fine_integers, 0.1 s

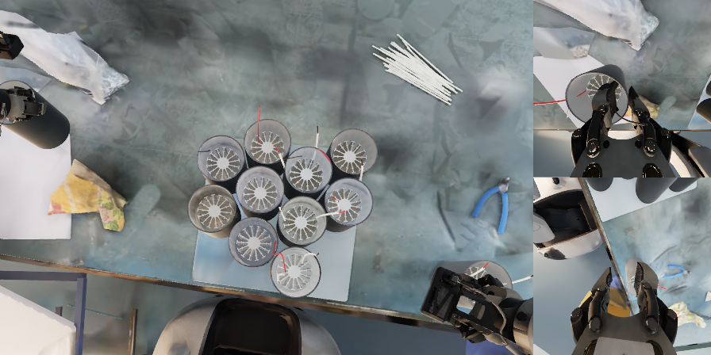R 237 -298 219, 11 34 -93, 96 -28 1, 40. L 467 498 163, 34 0 -94, 3 -100 0, 16. Camera 239 7 928, 21 3 -98, 16 -99 0
23705,-29798,21932,-23202,-17424,-4412,4001,46738,49794,16350,-30947,-405,-5366,1597

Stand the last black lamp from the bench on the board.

23868,-34862,19537,-25118,-15103,-4435,4042,46837,49962,16547,-30914,-451,-5452,0
